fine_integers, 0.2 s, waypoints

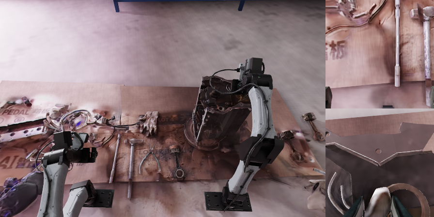R 462 -385 451, 57 -7 -82, -10 -100 1, 28. L 178 359 295, 42 0 -91, 0 -100 0, 98. Camera -131 -46 1134, 57 3 -82, 3 -100 -2
46214,-38477,45086,29557,-1372,9216,2830,17764,35883,29492,30644,-27,6721,9769

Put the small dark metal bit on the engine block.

47279,-37875,46246,29286,-668,10858,0,17766,35884,29495,30644,-28,6725,9784
